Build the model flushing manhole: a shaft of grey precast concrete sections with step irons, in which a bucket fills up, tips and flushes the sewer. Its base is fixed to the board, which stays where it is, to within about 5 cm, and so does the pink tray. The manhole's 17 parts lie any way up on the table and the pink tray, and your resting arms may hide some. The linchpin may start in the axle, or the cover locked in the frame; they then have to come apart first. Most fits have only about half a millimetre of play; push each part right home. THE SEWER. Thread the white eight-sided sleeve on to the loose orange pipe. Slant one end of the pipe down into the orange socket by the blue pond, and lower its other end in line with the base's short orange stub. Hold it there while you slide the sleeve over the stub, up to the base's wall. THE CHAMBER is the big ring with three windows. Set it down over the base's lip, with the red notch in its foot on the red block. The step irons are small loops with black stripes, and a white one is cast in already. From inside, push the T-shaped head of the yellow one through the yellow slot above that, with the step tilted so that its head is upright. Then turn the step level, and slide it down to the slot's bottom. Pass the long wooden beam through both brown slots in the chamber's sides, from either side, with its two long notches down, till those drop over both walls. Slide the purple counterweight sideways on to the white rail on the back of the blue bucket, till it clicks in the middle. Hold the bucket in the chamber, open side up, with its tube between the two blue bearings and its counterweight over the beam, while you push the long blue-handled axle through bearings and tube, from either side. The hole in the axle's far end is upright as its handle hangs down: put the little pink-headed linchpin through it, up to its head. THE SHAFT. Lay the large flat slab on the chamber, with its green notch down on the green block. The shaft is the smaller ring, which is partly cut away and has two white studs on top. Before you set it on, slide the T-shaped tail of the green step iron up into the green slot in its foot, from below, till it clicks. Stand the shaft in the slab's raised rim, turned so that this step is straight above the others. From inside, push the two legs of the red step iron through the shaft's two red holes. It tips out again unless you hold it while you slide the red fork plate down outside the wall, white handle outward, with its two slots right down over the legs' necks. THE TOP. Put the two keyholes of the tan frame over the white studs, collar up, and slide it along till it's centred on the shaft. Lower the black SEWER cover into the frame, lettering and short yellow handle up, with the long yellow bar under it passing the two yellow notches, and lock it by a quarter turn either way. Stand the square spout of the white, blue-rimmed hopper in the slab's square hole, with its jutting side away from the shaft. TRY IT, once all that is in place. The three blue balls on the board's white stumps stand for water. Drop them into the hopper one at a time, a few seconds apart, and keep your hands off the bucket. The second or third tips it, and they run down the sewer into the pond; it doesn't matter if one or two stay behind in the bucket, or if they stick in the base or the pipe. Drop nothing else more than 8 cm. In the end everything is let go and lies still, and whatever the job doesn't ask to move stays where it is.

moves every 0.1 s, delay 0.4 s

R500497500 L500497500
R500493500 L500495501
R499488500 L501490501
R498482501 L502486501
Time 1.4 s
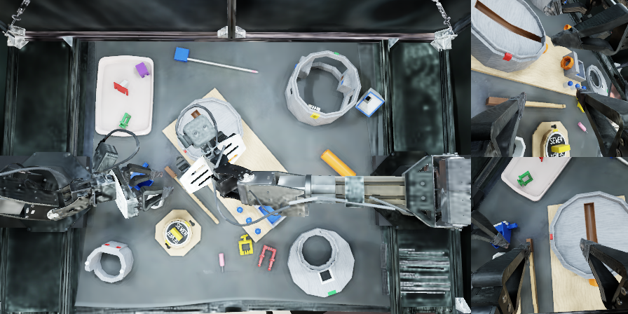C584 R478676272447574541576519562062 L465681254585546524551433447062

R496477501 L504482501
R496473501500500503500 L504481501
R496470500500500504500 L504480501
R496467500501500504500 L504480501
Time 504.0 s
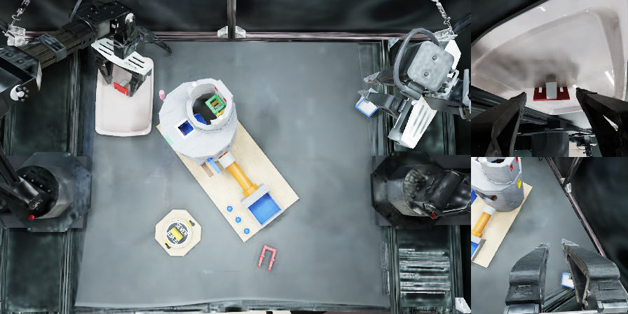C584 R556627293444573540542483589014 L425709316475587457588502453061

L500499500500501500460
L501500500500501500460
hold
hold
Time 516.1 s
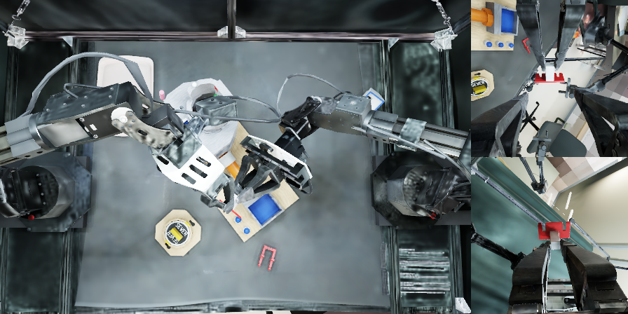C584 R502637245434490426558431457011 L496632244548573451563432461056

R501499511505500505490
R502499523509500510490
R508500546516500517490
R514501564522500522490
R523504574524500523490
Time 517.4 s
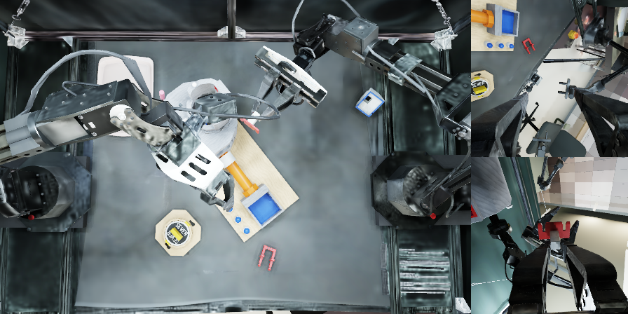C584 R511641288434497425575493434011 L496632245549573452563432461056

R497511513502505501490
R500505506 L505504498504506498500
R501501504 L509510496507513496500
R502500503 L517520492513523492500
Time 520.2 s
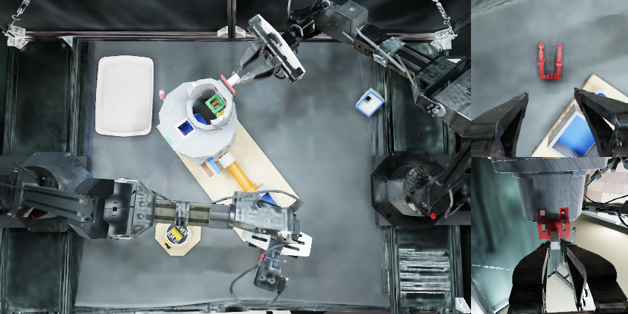C584 R502649303421499438562499421011 L528701213500592462405511528056

L498499496
L499500497
L499500497
L499500498
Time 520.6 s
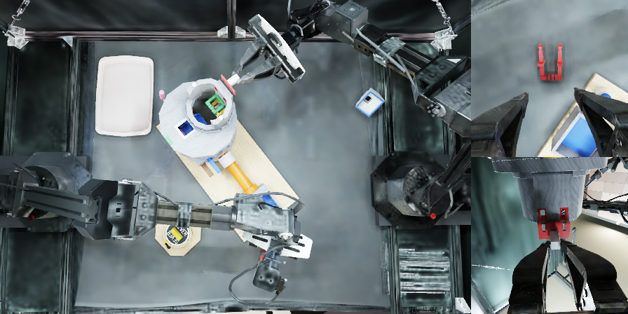C584 R502649303421499438562499421011 L528701213500593462405511528056

hold
hold
hold
hold
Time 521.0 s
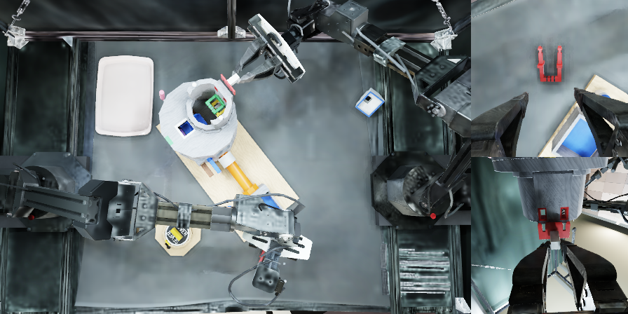C584 R502648303421499438562500421011 L528701212499593462405511529056

L500503498500500501500
L500507497500501502500
L500511495501501504500
L500513493502501504500
L500509495501501503500
L500507495501501502500
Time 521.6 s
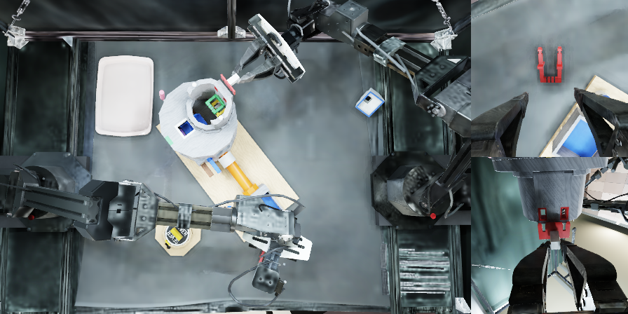C584 R502648303421499438562500421011 L528702212498593462405511530056

L500507497501500503500
L500508498501500503500
L500507498
L500505498501500502500
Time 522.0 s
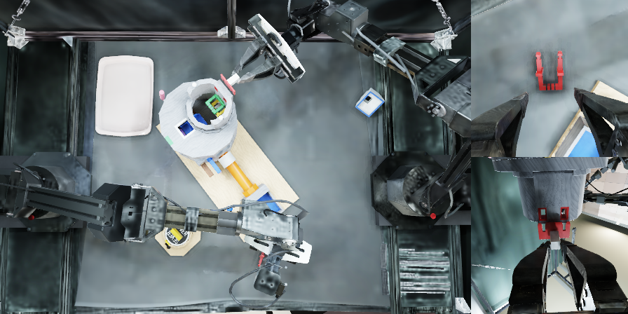C584 R502648303421499438562500421011 L528706210493593464406506533056

L500506497502500503500
L499507497502500503500
L499505498
hold
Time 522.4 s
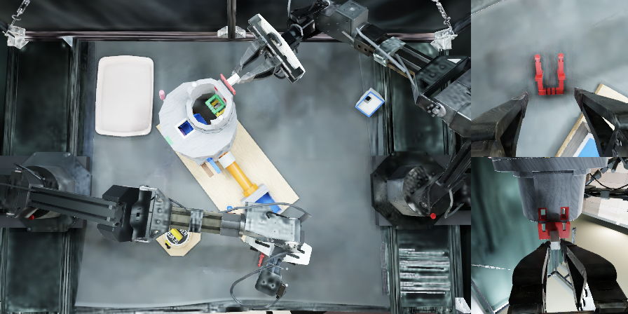C584 R502648303421499438562500421011 L527709209490593465406503534056

hold
L501498501
hold
hold
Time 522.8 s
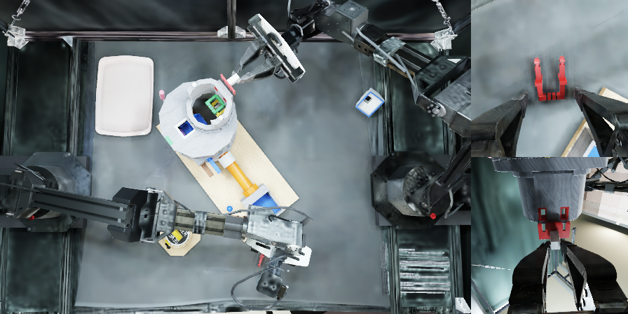C584 R502648303421499438562500421011 L527711208488593466406501535056

hold
hold
L500500501500500500460
L500500500500500500460
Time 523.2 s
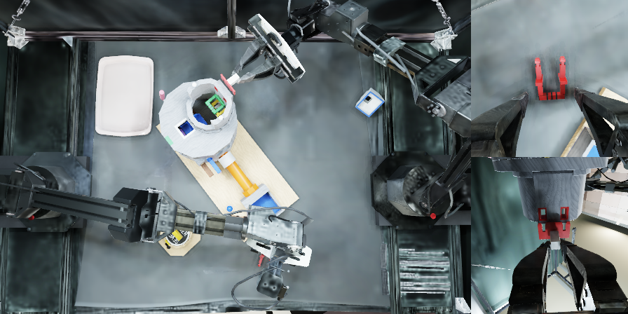C584 R502648303421499438562500421011 L527710208488593466406501534056

L500500500500500500460
L500500500500500500468
L500500500500500500468
L500500501500500500468
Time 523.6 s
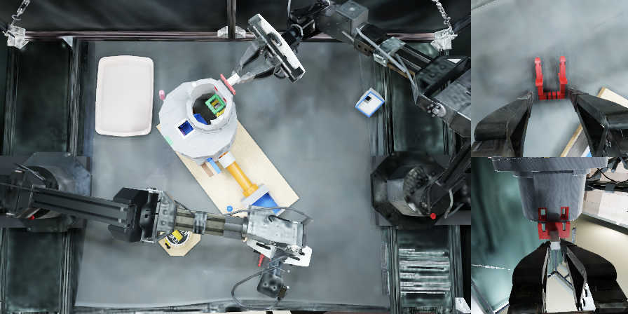C584 R502648303421499438562500421011 L527710208488593466406500534032

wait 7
L501497501499499499490
L501496503
L501483508499496496490
L502469513498494493490
L502451531500482495490
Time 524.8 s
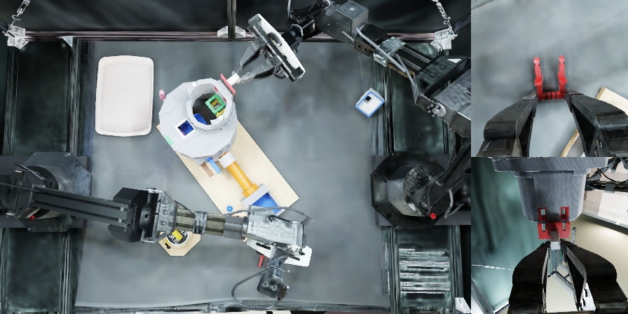C584 R502648303421499438562500421011 L527710208488593466406501534032

L501442546502472499490
L497441558504464503490
L494444562506461506490
L489447561506459508490
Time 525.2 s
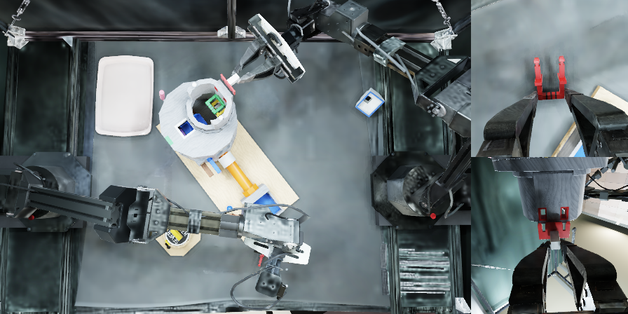C584 R502648303421499438562500421011 L527704211494593465403504526032

L485448561506459508490
L481448559506458507490
L478448559506457507490
L475450557506457506490
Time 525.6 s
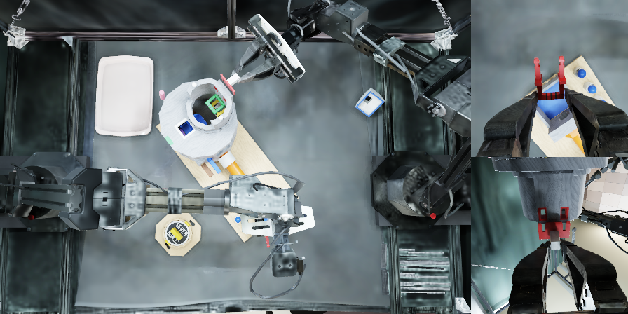C584 R502648303421499438562500421011 L525686231502595470403495477032

L472451554506457506490
L469453551505457505490
L467454550505457505490
L464456548505457504490
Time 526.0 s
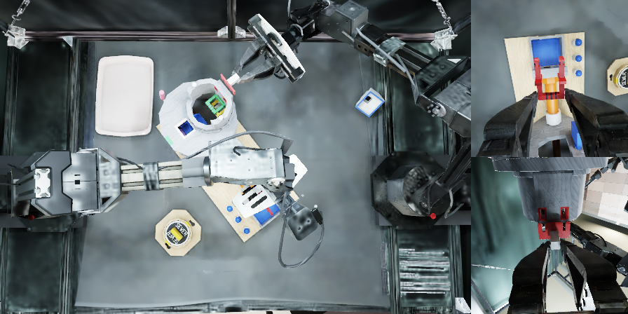C584 R502648303421499438562500421011 L518670251505598479430489430032

L463456545505457503490
L461457541505456502490
L459460539505456503490
L458468537505456503490
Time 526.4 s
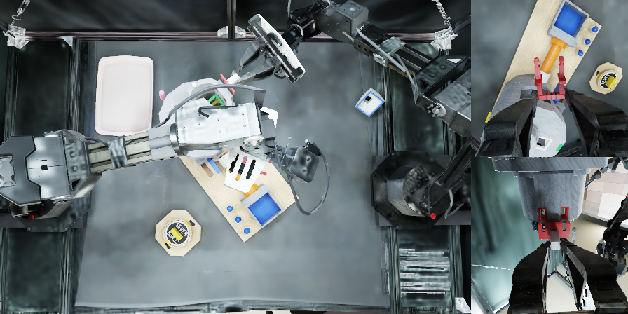C584 R502648303421499438562500421011 L506655268506599489478490403032

L458474535505456502490
L470506528504467501490
L481535521503478501490
L493548513502490501490
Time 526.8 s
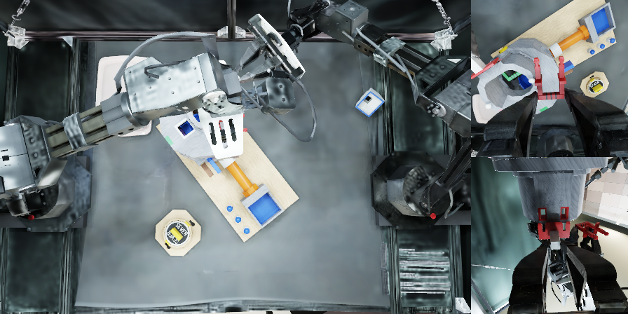C584 R502648303421499438562500421011 L493641281506600497533495406032

L498546508502496500490
L499533506
L500522506
L499511506
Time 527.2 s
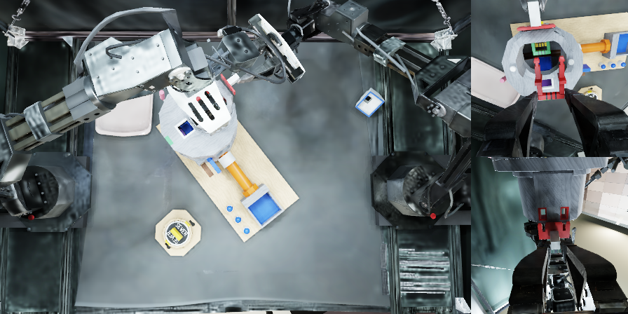C584 R502648303421499438562500421011 L485648288505600502561499420032

L499504505
L498502504
L498501504
L498501504
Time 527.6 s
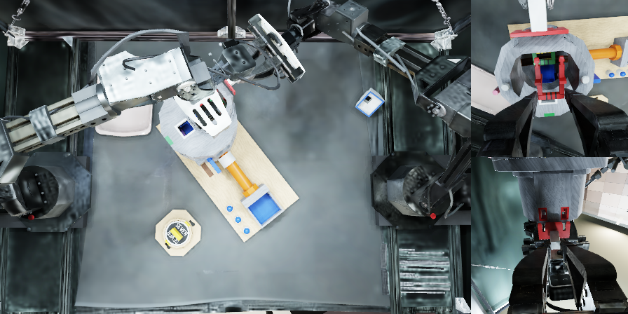C584 R502648303421499438562500421011 L485657289506600503561499421032

L498501504
L499501503
L499501502
hold
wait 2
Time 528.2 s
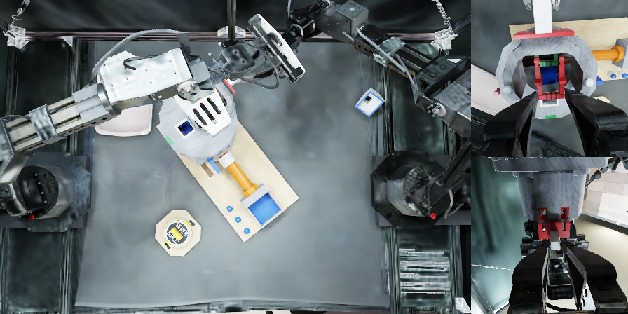C584 R502648303421499438562500421011 L485657289505600503562499421032

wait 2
L502500501499499502490
L503500502
L504500502
L504502502
L504503502
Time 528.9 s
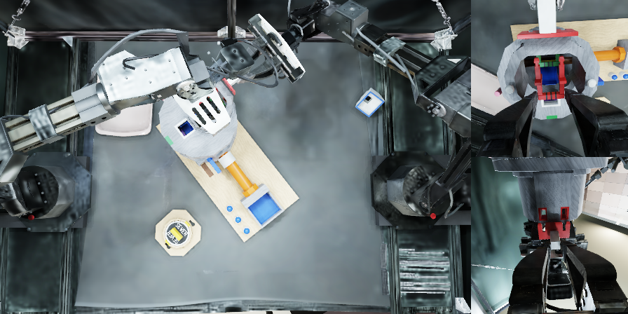C584 R502648303421499438562500421011 L484657290505600503562500422032

L503503502
L503502501
L502502500
hold
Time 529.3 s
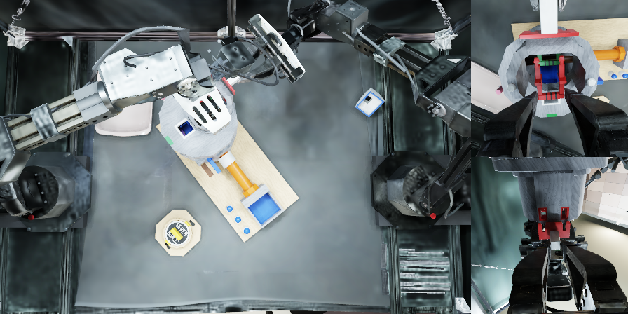C584 R502648303421499438562500421011 L485657290504600503563500422032

hold
hold
hold
L501500501
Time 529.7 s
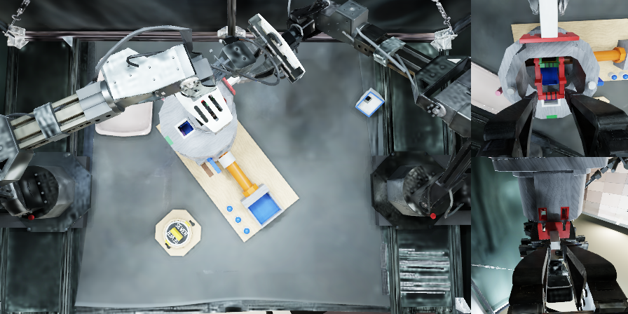C584 R502648303421499438562500421011 L485657290504600503563500422032

L502501501
L502502501
L501501501
L502500501
L502500502
L501500502
L500500502
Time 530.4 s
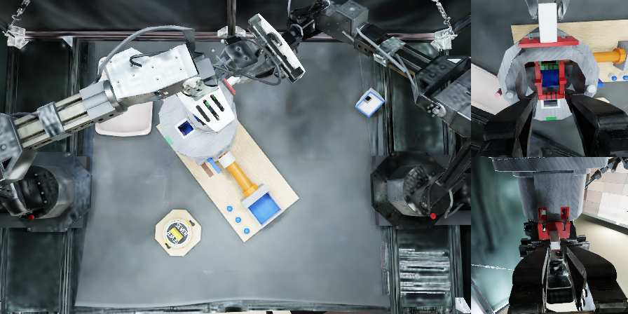C584 R502648303421499438562500421011 L486658290504600503563500422032

L501500502
L501500502
hold
hold
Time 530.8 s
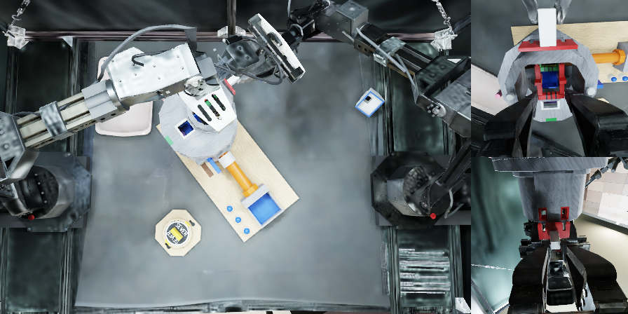C584 R502648303421499438562500421011 L486658291504600503563500422032

hold
hold
hold
hold
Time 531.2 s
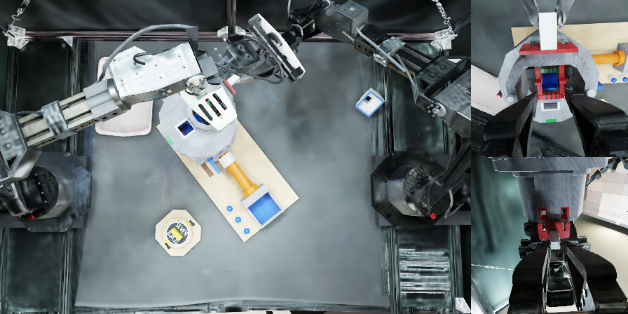C584 R502648303421499438562500421011 L487658291504600503563500422032

hold
L500499500
L501499499501501500490
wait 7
L502500501
L503501504
L504501504
L504502504
L504501504
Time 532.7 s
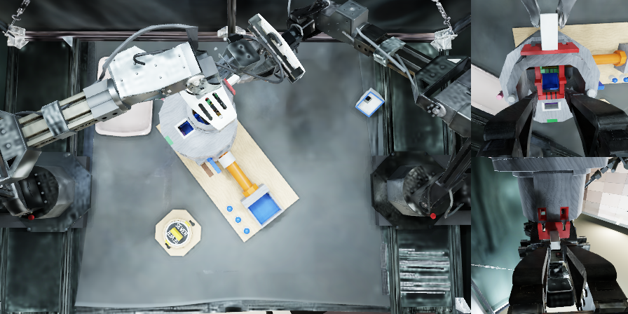C584 R502648303421499438562500421011 L487657292504600504562501422032

L504501504
L504501504
L504501504
L504501504498500500490
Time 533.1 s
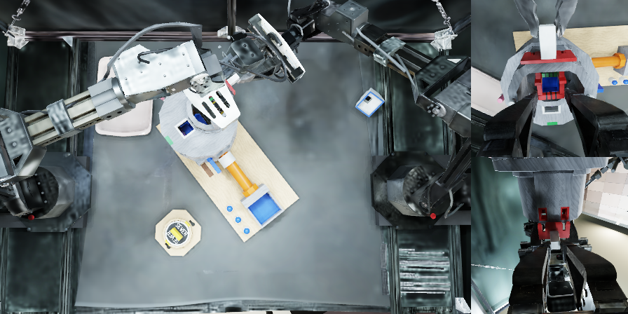C584 R502648303421499438562500421011 L489658293504600504562501422032

L504501504
L502500503
hold
hold
